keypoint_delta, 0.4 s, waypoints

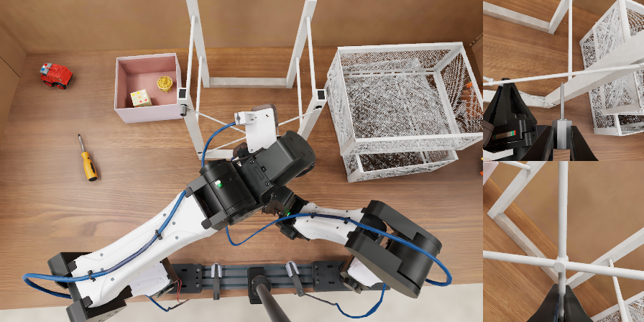R 46 714 317, -16 8 98, 68 -71 17, 4. L 75 568 242, 29 65 70, 91 -42 1, 12. Camera 893, 0 94 34, 100 0 0

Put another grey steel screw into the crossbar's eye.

R500500500503497501497503500 L572484496501496500525489501
